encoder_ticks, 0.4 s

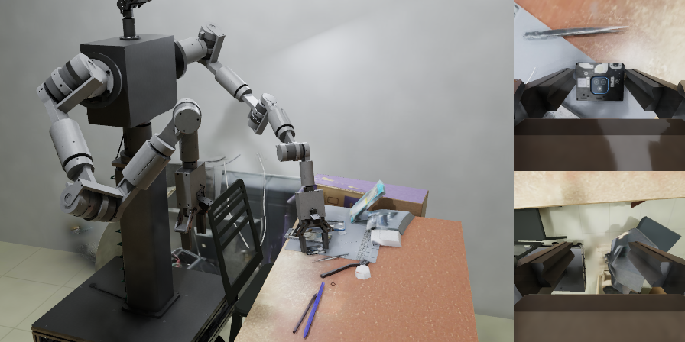R joints 130 -51 -81 -100 53 139 27, 397 -473 263, 1 2 -100, 2 -100 -2, 74. L joints 27 97 -10 -27 -72 46 1, 593 47 11, 21 -27 -94, -79 -61 0, 69. Camera 985 -1612 919, -32 88 -34, 94 34 0
3524,1466,1125,909,2650,3632,2354,74,2350,3149,1937,1735,1227,2570,2061,69

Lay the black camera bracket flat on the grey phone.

3524,1466,1125,909,2650,3632,2354,74,2348,3141,1937,1718,1232,2575,2050,64
